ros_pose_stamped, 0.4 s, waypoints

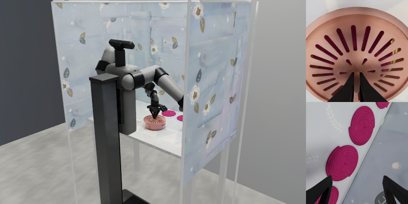R 486 -206 130, 55 49 -68, 50 45 74, 69. L 328 23 75, -1 0 -100, -99 11 1, 7. Camera -1073 -1116 852, 72 60 -34, 64 -77 0
right_pose: {position: {x: 0.4864, y: -0.2063, z: 0.1303}, orientation: {x: 0.374, y: 0.836, z: 0.366, w: 0.165}}
right_gripper: {position: 0.0689}
left_pose: {position: {x: 0.3276, y: 0.0233, z: 0.0749}, orientation: {x: 0.668, y: -0.745, z: -0.003, w: 0.002}}
left_gripper: {position: 0.0068}

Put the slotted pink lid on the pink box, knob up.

right_pose: {position: {x: 0.4865, y: -0.2062, z: 0.1305}, orientation: {x: 0.368, y: 0.840, z: 0.364, w: 0.162}}
right_gripper: {position: 0.0699}
left_pose: {position: {x: 0.3283, y: 0.0209, z: 0.0748}, orientation: {x: 0.665, y: -0.747, z: 0.002, w: -0.001}}
left_gripper: {position: 0.0350}
